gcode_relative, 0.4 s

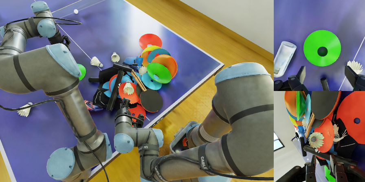R 334 89 146, 86 11 -49, -50 29 -81, 36. L 636 507 184, -1 -1 -100, 90 -43 -1, 88. Camera -102 -10 922, 55 4 -83, 7 -100 0

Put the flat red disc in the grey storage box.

T1 G91 G1 X21.2 Y2.9 Z-32.6 A0.2 B0.2 C-0.4 S36.5
